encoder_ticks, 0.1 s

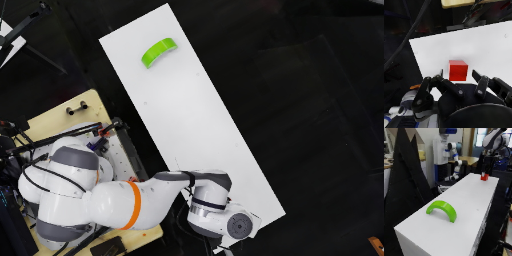R joints -26 4 -13 -131 2 134 -33, 400 -327 43, -2 1 -100, 15 99 1, 88. Camera 371 -114 1370, 4 7 -100, 90 -45 0
1749,2089,1899,556,2074,3577,1672,88

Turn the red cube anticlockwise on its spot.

1749,2089,1899,533,2078,3616,1668,84
